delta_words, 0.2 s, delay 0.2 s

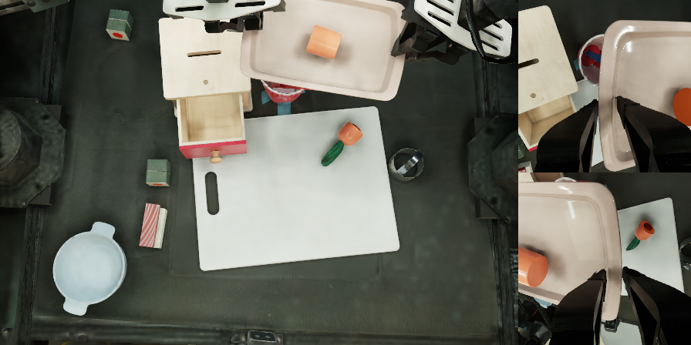R 198 595 289, -41 91 8, 89 42 -18, 14. L -11 596 331, 35 92 17, 94 -33 -12, 15. Camera 864, 0 98 20, 100 0 0

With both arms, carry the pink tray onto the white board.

R left 19 down 19 near 62 ccw 2 close 14 L left 11 down 16 near 73 ccw 1 tipright 1 close 15
